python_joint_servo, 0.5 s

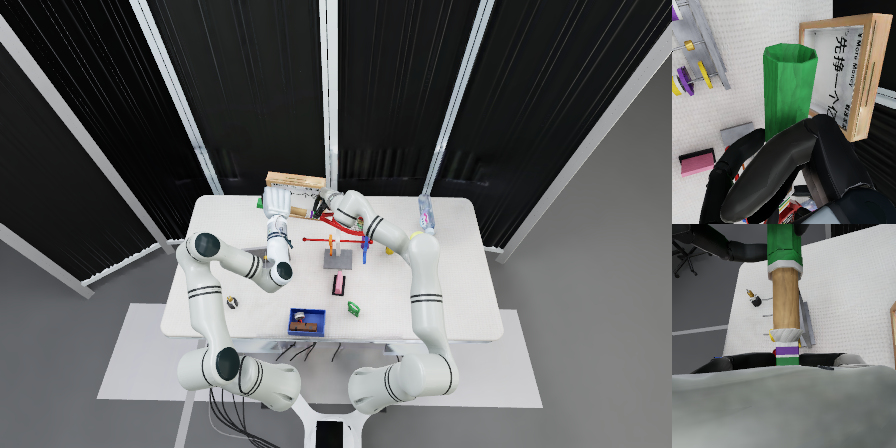R joints 98 -79 49 -55 73 57 -102, 523 61 284, -23 75 -63, 95 4 -30, 19, tips -14 99 104, -32 119 134, -29 87 77, -41 86 60, -60 81 54. L joints -87 -68 -21 -112 -12 94 76, 526 173 317, 41 -4 -91, 91 -11 41, 31, tips 17 94 113, 42 119 139, 36 84 80, 49 85 63, 64 81 53. Camera -173 -37 1255, 56 2 -83, 3 -100 -1
right.servo_j([1.718, -1.372, 0.861, -0.967, 1.270, 0.990, -1.776])
right.gripper.move(0.019)
right.move_thumb(-0.014, 0.099, 0.104)
right.move_index(-0.032, 0.119, 0.134)
right.move_middle(-0.029, 0.087, 0.077)
right.move_ring(-0.041, 0.086, 0.060)
right.move_little(-0.060, 0.081, 0.054)
left.servo_j([-1.515, -1.185, -0.367, -1.957, -0.205, 1.645, 1.330])
left.gripper.move(0.031)
left.move_thumb(0.017, 0.094, 0.113)
left.move_index(0.042, 0.119, 0.139)
left.move_middle(0.036, 0.084, 0.080)
left.move_ring(0.049, 0.085, 0.063)
left.move_little(0.064, 0.081, 0.053)

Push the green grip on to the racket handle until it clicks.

right.servo_j([1.720, -1.372, 0.861, -0.966, 1.269, 0.992, -1.777])
right.gripper.move(0.000)
right.move_thumb(-0.015, 0.099, 0.105)
right.move_index(-0.032, 0.119, 0.133)
left.servo_j([-1.612, -1.326, -0.392, -1.851, -0.252, 1.710, 1.356])
left.gripper.move(0.000)
left.move_index(0.042, 0.118, 0.138)
